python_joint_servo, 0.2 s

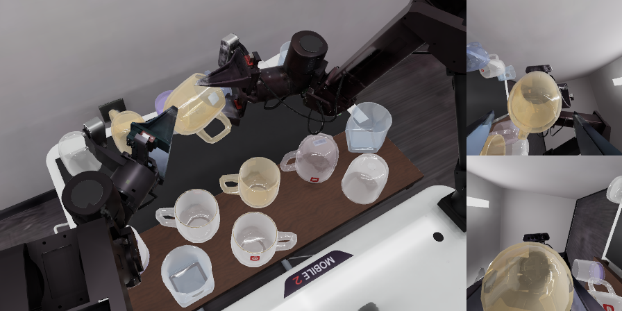R joints 31 116 51 73 -50 88, 347 46 263, 17 98 10, 14 7 -99, 76. L joints -9 85 17 72 45 -76, 315 126 267, 58 -82 4, -22 -12 97, 88. Camera -78 235 785, 48 -28 -83, -50 -87 0
right.servo_j([0.537, 2.024, 0.896, 1.271, -0.869, 1.528])
right.gripper.move(0.076)
left.servo_j([-0.165, 1.478, 0.305, 1.255, 0.788, -1.333])
left.gripper.move(0.088)

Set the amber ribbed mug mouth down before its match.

right.gripper.move(0.036)
left.servo_j([-0.261, 1.534, 0.362, 1.234, 0.688, -1.321])
